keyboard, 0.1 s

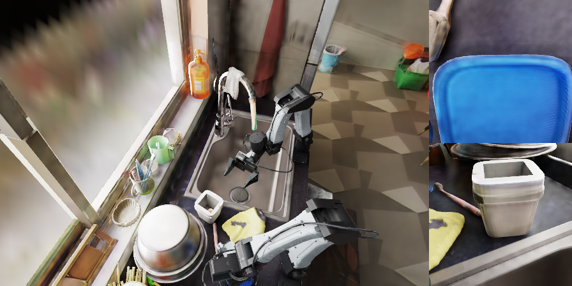R 93 898 614, -61 20 -76, -78 1 63, 98. L 80 956 254, -5 99 9, 85 0 53, 98. Camera 982, 0 74 68, 100 0 0

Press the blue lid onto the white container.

L> f3
